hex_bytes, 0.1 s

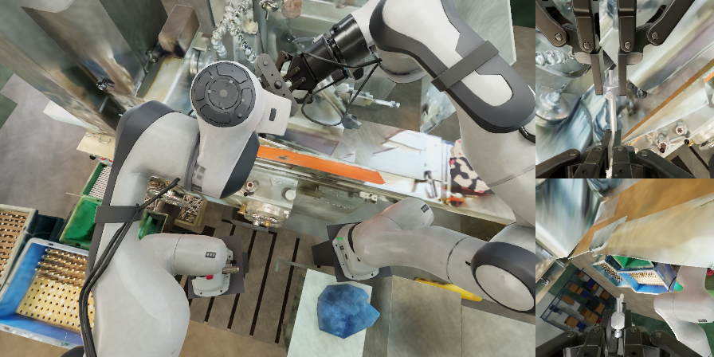R 0 480 381, -79 56 -23, 53 45 -72, 16. L -58 505 354, -1 85 52, 53 45 -72, 5. Camera 1059, -2 94 33, 100 2 0

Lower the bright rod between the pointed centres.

800800800800800800F74800800800800800800FF1
